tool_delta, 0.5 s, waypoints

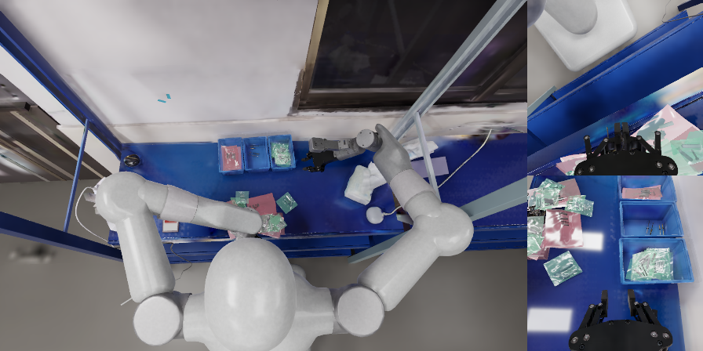R 159 1051 457, -71 71 0, -10 -10 99, 28. L -53 1150 197, 0 100 0, -90 0 43, 3. Camera 1163, 0 93 36, 100 0 0

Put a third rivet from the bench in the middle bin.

R500500500500500500499 L493486436504499485497
